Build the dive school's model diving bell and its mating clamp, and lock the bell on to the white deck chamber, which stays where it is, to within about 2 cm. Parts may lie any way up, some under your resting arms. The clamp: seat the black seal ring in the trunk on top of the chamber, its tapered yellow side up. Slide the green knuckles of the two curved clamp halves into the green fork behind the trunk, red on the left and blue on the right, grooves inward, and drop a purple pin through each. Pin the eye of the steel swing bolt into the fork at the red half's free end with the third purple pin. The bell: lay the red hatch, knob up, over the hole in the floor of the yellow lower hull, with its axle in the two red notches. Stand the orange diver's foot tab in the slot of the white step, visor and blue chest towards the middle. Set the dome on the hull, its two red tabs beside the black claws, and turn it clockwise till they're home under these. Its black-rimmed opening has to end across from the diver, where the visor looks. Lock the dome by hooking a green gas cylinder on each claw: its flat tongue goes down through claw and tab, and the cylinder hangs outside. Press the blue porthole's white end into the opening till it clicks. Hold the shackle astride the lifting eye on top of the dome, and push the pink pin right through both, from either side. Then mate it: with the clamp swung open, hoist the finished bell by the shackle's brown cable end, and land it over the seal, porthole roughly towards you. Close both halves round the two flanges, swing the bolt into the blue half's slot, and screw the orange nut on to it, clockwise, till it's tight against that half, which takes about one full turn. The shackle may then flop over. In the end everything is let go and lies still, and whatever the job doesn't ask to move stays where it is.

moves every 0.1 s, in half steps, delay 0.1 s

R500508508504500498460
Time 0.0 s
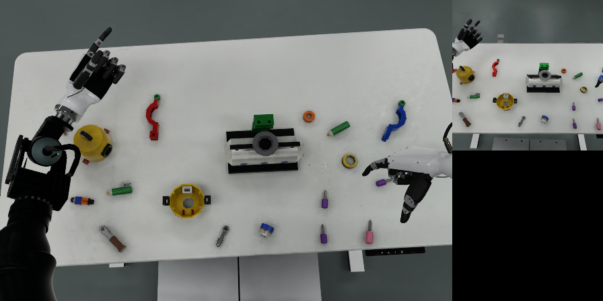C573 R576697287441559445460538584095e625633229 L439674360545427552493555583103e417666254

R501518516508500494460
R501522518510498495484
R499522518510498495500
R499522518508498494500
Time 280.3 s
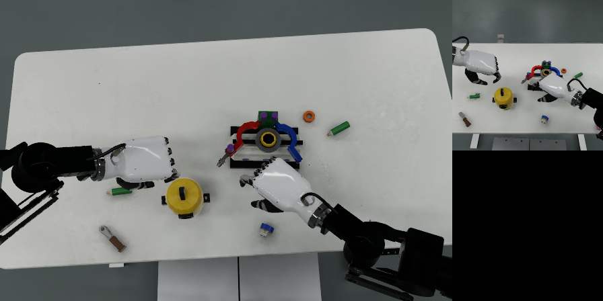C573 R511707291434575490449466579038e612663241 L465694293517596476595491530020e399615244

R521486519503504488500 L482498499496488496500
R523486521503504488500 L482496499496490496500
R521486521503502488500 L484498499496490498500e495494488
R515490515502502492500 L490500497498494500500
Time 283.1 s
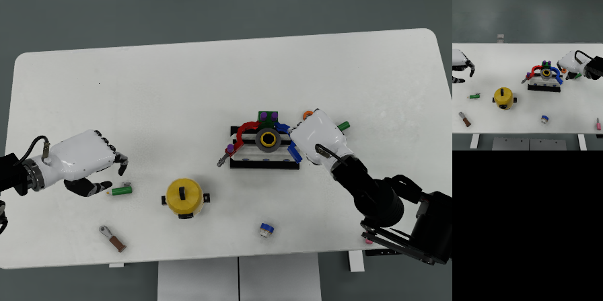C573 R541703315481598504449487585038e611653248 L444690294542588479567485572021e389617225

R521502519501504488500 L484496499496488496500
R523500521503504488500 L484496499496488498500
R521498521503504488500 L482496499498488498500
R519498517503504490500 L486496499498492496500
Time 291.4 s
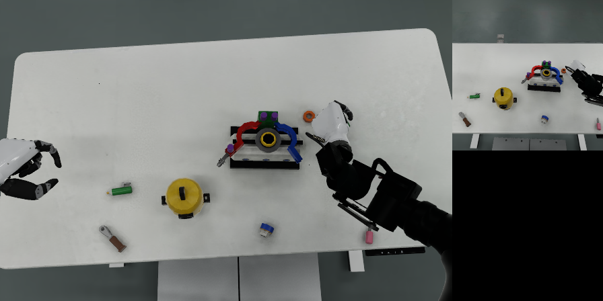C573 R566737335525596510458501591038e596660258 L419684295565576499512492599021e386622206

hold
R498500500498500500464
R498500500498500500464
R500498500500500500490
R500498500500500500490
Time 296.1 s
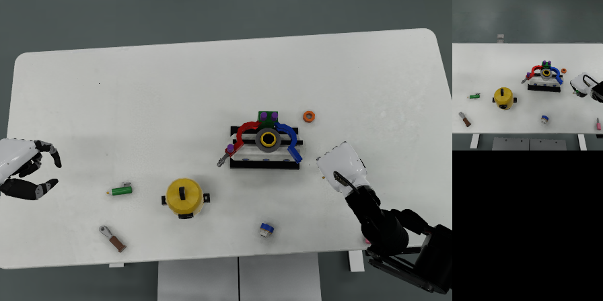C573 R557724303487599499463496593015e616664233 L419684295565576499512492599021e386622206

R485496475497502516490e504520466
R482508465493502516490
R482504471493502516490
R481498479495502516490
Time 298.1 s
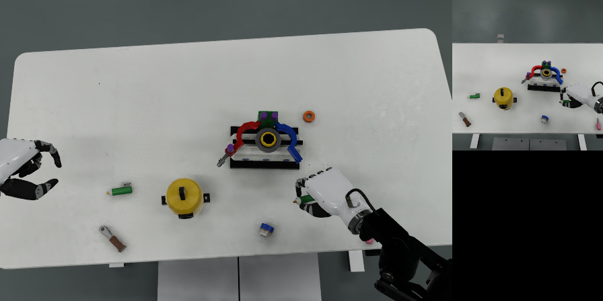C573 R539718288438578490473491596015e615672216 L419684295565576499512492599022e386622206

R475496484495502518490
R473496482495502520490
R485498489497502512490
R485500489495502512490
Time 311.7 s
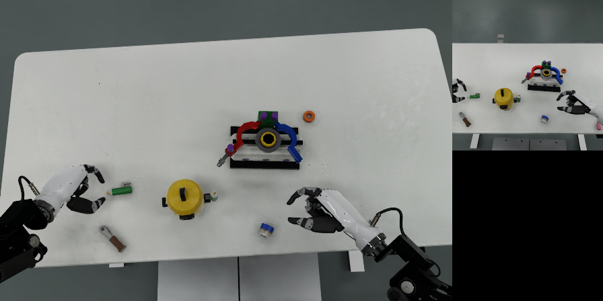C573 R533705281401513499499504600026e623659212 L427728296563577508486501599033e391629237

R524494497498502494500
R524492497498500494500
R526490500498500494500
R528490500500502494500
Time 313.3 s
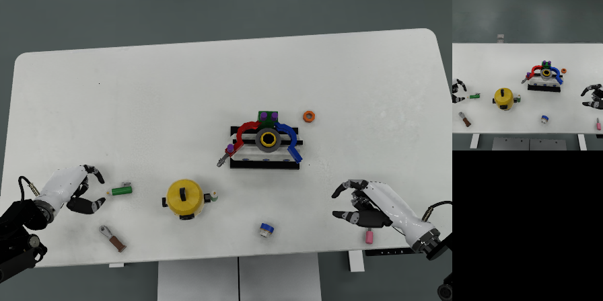C573 R553696282404527503505505600026e629634209 L427728296563577507486502599034e391629237

R526494500498502494500
R524492499498500494500
R524490499498500494500
R528492500498502494500
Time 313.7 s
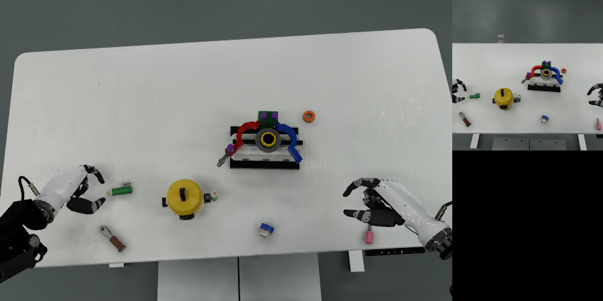C573 R558694283405530504506505600026e628628208 L427728296563577507486502599034e391629237

R530492500498502494500
R530492502498502492500
R530490502498500492500
R528490500498500494500
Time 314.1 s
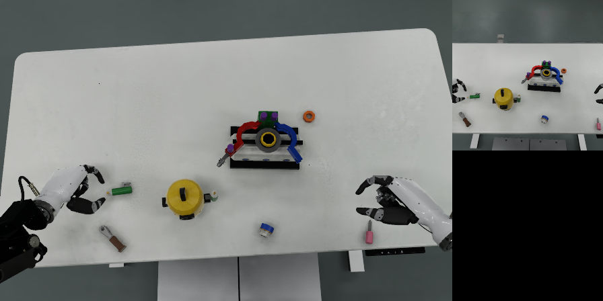C573 R563691283406534505507505600026e627621208 L427728296563577507486502599034e391629237

R526492500500502494500
R524494499498502494500
R526492502498502494500
R528490502498500494500
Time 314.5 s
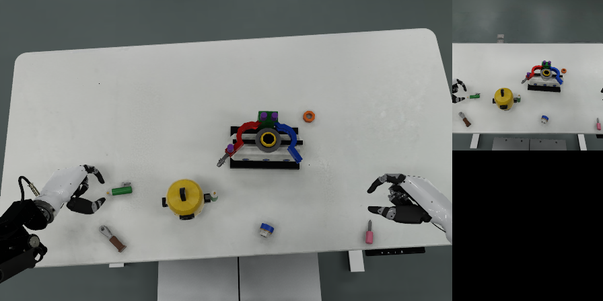C573 R569689284407537506509505599026e625614208 L427728296563577507486502599034e391629237

R528490502498500494500
R528490502498502492500
R528490502498502492500
R528488502500502494500
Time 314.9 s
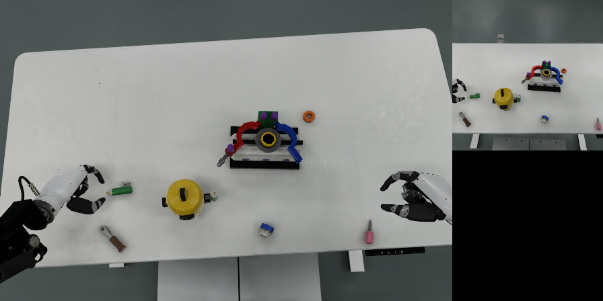C573 R574687284409541507510506599026e623609208 L427728296563577507486502599034e391629237

R524490501500502494500
R524490505500500494500
R525490510498500494500
R527490512
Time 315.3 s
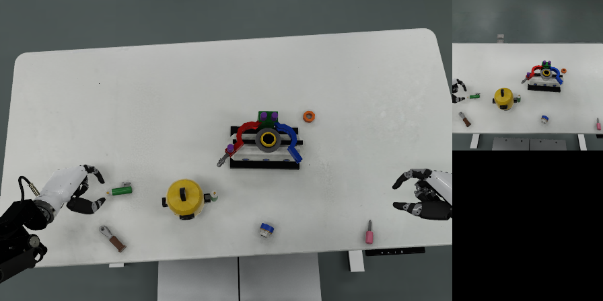C573 R579685285411544507511506599026e621605208 L427728296563577507486502599034e391629237

R525488512500502494500
R525488512500502494500
R525488510498502494500 Le496506492
R525488510 Le496506492
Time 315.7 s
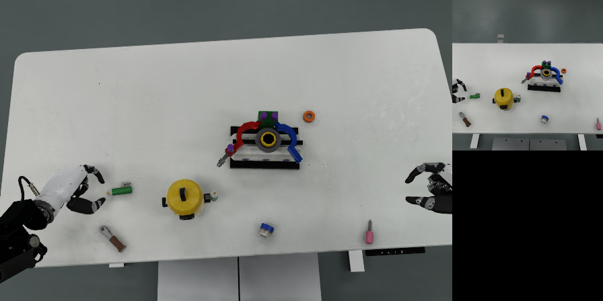C573 R584683287412547508512506599026e620603208 L427728296563577507487501599034e391629237

R519490509500500496500
R519492513500500494500
R519492515 L502498502
R523492515498502496500
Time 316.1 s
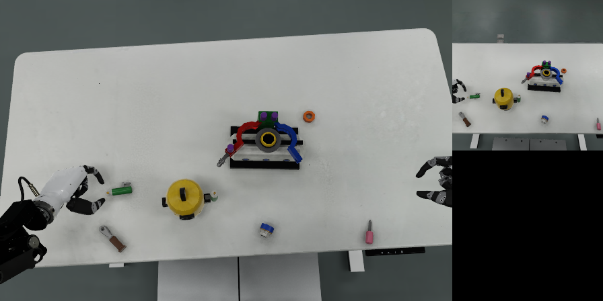C573 R588681290414550508513505599026e620602208 L427728296563577507486502599034e391630236

R523492515498502496500
R521490517500502496500
R521492517500502496500
R521494517498502496500
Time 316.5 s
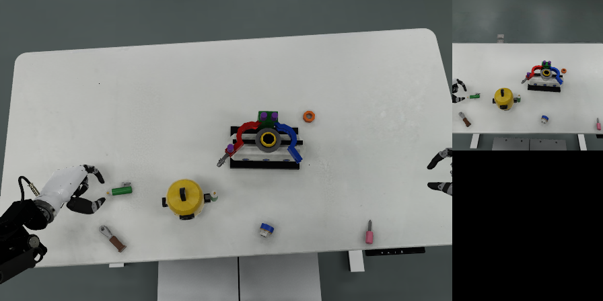C573 R593678294416553510514505599027e620603208 L427728296563577508486501599034e391630236

R519494515
R517494513500502496500
R515496511
R513496511
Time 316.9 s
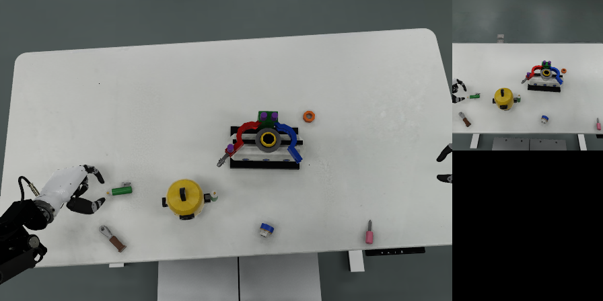C573 R597677296417555510516505599027e621605208 L427728296563577508486502599034e391630236

R513496511498500498500
R511498509
R510498507500502498500
R510498507
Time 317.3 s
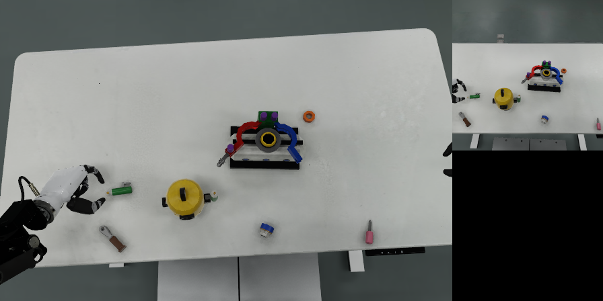C573 R599676298418556510516505599027e622607208 L427728296563577508486502599034e391630236

R510496509498500498500e506514496
R508498506
R504496508500500498500
R506498504
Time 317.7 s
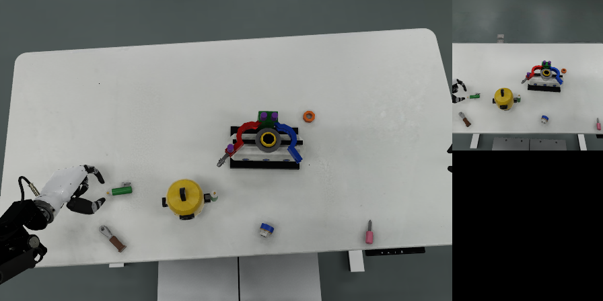C573 R601675300419557510516505599027e623608208 L427728296563577508486502599034e391630236

R506500504
R504500504
R504500504
R506500502
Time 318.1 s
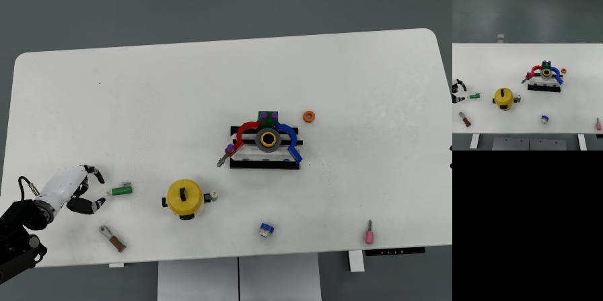C573 R602674301419558510516505599027e624610208 L427728296563577507486502599034e391630236

R506500504500502498500
R504498504
R504498504
R504498504
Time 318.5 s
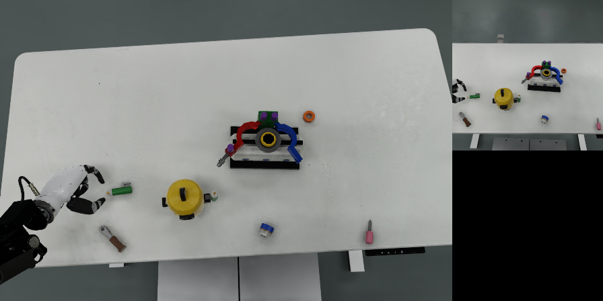C573 R603674301420558511517505598027e624610208 L427728296563577507486502599034e391630236

R504500504
R504500502
R504500502
hold
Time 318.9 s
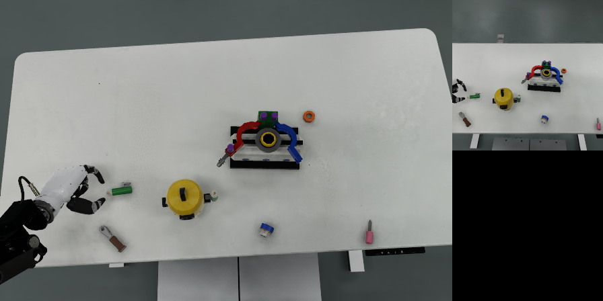C573 R604674302420559511517505598027e624612208 L427728296563577507486502599034e391630236

hold
hold
hold
L508512502
L514524503
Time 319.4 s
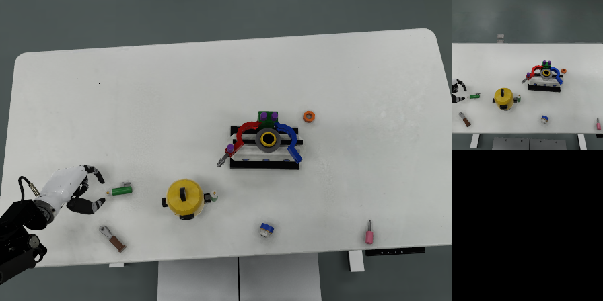C573 R604674302420558511517505598027e625612208 L427729296563577508486502599034e391630236

L518526503500498500500
L514522501
L512516501
L508514502
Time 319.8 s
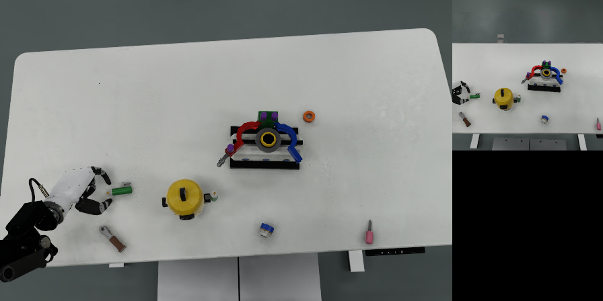C573 R604674302420558511517505598027e625612208 L430733296563577508486502599034e392634240

L508512504
L510512503
L510512503
L506510502e498516496
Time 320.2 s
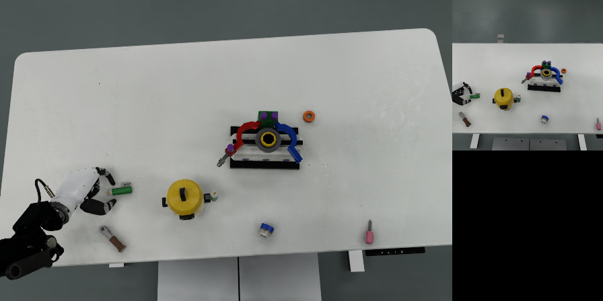C573 R604674302420559511517505598027e625612208 L432736296563577508486502599034e393636241

L502506502e496512494
L498504498
hold
hold
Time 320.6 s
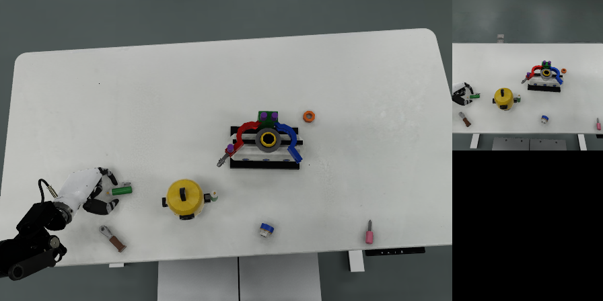C573 R604674302420559511517505598027e625612208 L433736297563577508486502599034e393637241

hold
L498500500500498500463
L498500500500498500463
L500500500500500500489
L500500500500500500489
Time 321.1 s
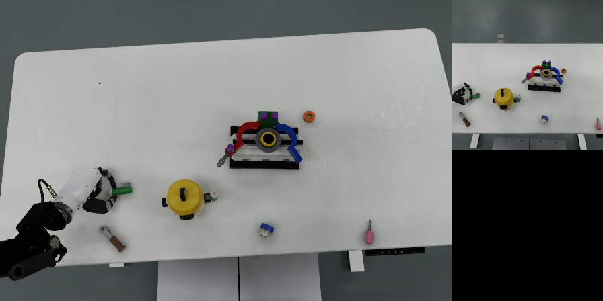C573 R604674302420559511517505598027e625612208 L433736297563577508485502599015e393636240

L500500500500500500489
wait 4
L500486500
L500472500
L500454502
L500446504
L498464504
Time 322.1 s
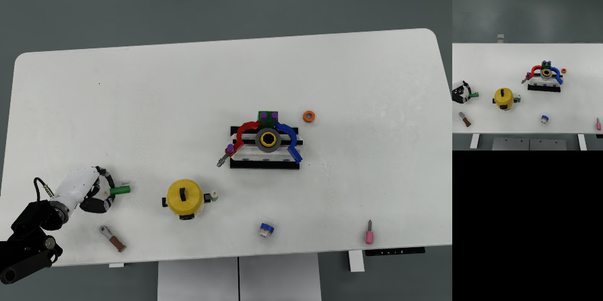C573 R604674302420559511517505598027e625612208 L433730296563577508485502599015e392633238

L498486504
hold
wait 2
L513498511509510511490
L525496524517520521490
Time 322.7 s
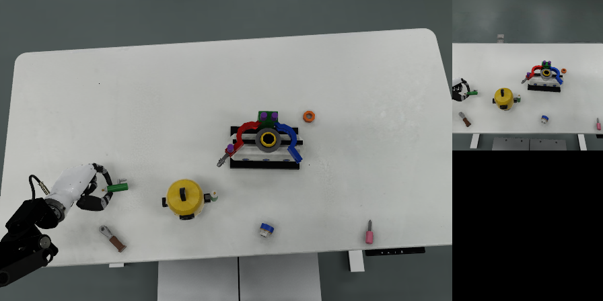C573 R604674302420559511517505598027e625612208 L433727297560579509487499599015e392631238

L536494528519526523490
L538492528521526523490
L538492528521524523490
L536494528521524523490e515514523
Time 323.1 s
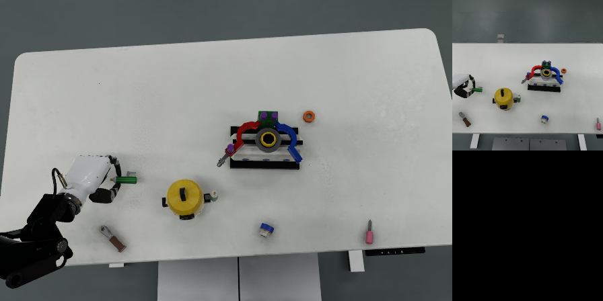C573 R604674302420559511517505598027e625612208 L438726302549587511504485599015e395632243

L536494528521526523490e513518519
L533498524517522523490
L535498524517522523490
L536496526521526523490
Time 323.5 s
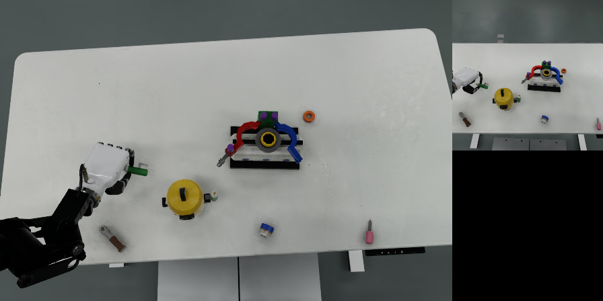C573 R604674302420559511517505598027e625612208 L445725309533593517527473593015e399635249

L534494528521526523490e519516521
L534494528521524525490e515520517
L533498526519522523490
L533500524519524523490
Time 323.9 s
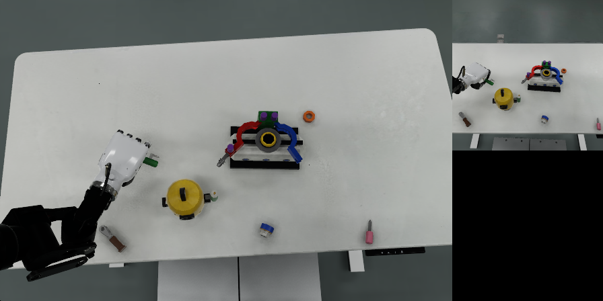C573 R604674302420559511517505598027e625612208 L452723315520594527548466581015e403637254

L533498526519524525490
L534494528519524525490
L536494528521524523490e515520511
L534494528521524523490e510524507
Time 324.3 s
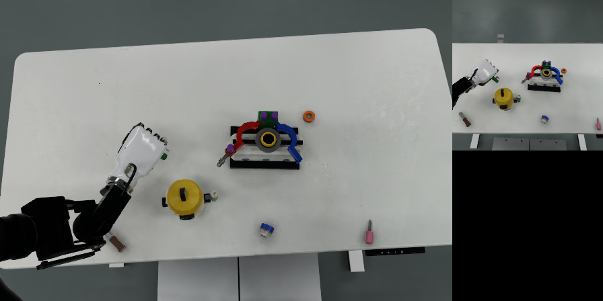C573 R604674302420559511517505598027e625612208 L457722320510593536565466568015e408638258

L529500524519522523490
L531498526519524525490
L532498528519524525490
L534494530521524525490e516520507
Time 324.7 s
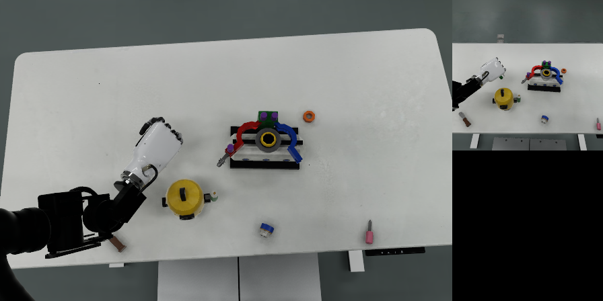C573 R604674302420559511517505598027e625612208 L463722325501588548581471551015e412641260

L534494528521524525490e512522505
L529500524519522523490
L531498524519524523490
L533496526519524525490
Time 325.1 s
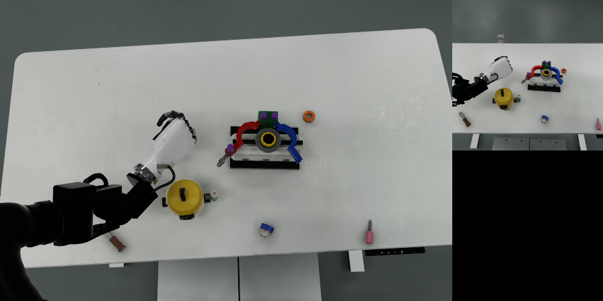C573 R604674302420559511517505598027e625612208 L470720331495578562594482529015e416644263

L534496530521524525490
L534498528521524523490
L529510524517520521490
L523518517513514515490e547508517
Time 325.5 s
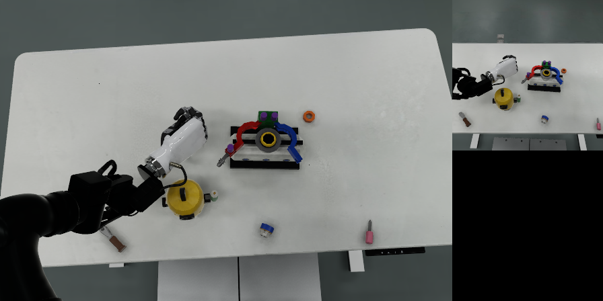C573 R604674302420559511517505598027e625612208 L475720336493568573599494514015e422645266

L519522511507512510490e547508515
L518510505504508506490
L508508502
L502512500
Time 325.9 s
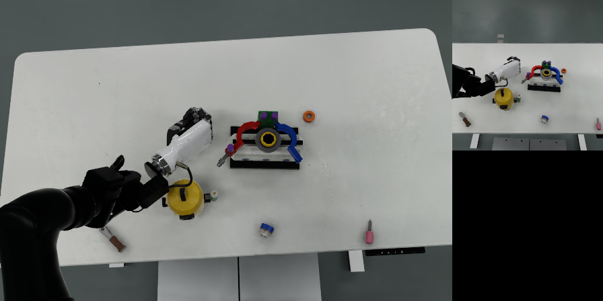C573 R604674302420559511517505598027e625612208 L478723338494564576600501508015e429646268

L500518498
L502518498e522508505
L502518498e524508505
L508512498
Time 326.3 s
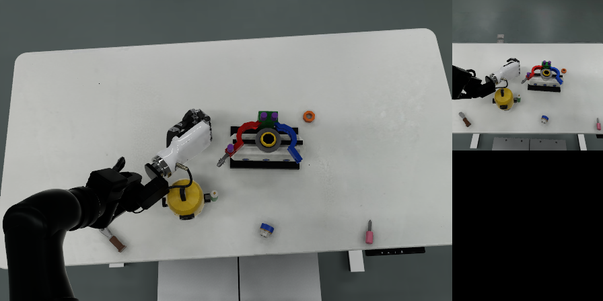C573 R604674302420559511517505598027e625612208 L478727338493564576600501508015e431648268

L504506500
L500506498
L500504498
L502504498
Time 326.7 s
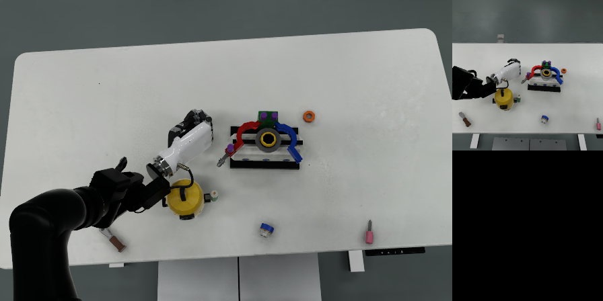C573 R604674302420559511517505598027e625612208 L478727339494564577600501508015e432649268

L502504498
hold
hold
L500506500
L500512500
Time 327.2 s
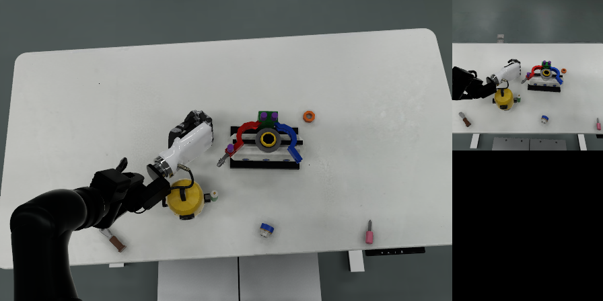C573 R604674302420559511517505598027e625612208 L478728339494564576600501508015e433649268

L500510498
L500506498
hold
hold
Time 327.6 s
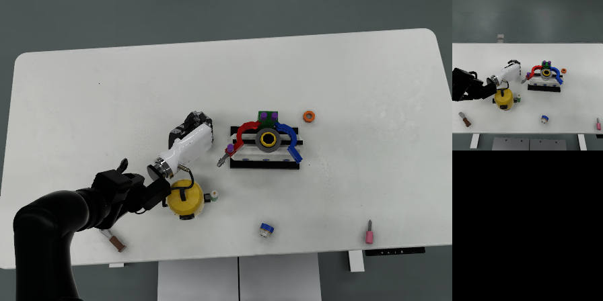C573 R604674302420559511517505598027e625612208 L478729338494564576600501508015e433651268

hold
L502500500502502500524
L502500500502502500524
L500500500500500500517
L500500500500500500505
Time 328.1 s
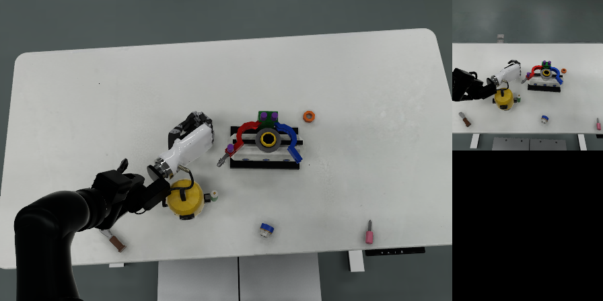C573 R604674302420559511517505598027e625612208 L479729338494564577600501507029e433650268

hold
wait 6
L501476488494496500507
L501454478486492501507
L501442486483488491505
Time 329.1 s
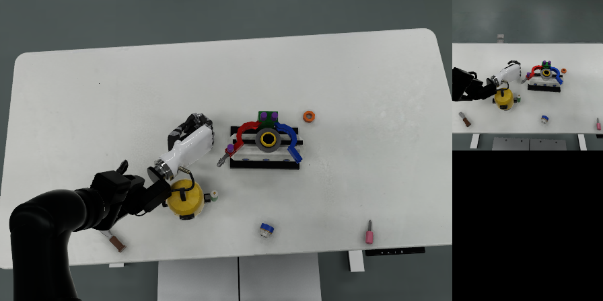C573 R604674302420559511517505598027e625612208 L479726335492568573600502510033e431646268

L498446496481484481500
L494462500481480475500
L494470502482480473500
L494478502482480471500
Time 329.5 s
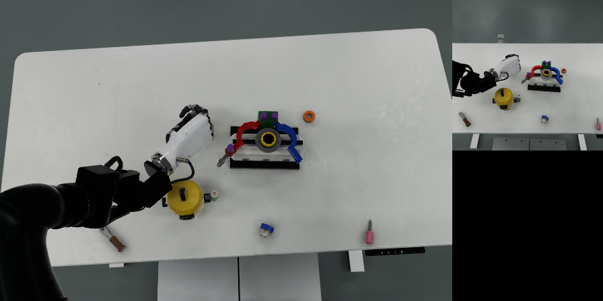C573 R604674302420559511517505598027e625612208 L478719335494577563597490522033e427638268

L494478504482480471500
L494486502482480473500e465508484
L494488502482480473500e465512484
L490496499480480471500
